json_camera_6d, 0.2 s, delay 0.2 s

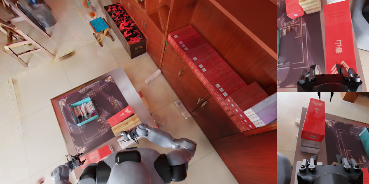R -177 420 1357, -73 40 56, -44 -90 7, 52. L -468 556 1299, 17 6 98, 43 89 -13, 53. Camera 1581, -2 -41 -91
{"right": {"position": [-0.177, 0.420, 1.357], "rotation": [-0.530, 0.193, -0.826, -0.438, -0.896, 0.072], "gripper": 0.052}, "left": {"position": [-0.468, 0.556, 1.299], "rotation": [0.886, -0.447, -0.124, 0.433, 0.893, -0.125], "gripper": 0.053}}

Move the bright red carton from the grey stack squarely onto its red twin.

{"right": {"position": [-0.231, 0.480, 1.330], "rotation": [-0.431, 0.110, -0.895, -0.427, -0.899, 0.095], "gripper": 0.052}, "left": {"position": [-0.531, 0.616, 1.270], "rotation": [0.890, -0.441, -0.114, 0.430, 0.896, -0.110], "gripper": 0.052}}
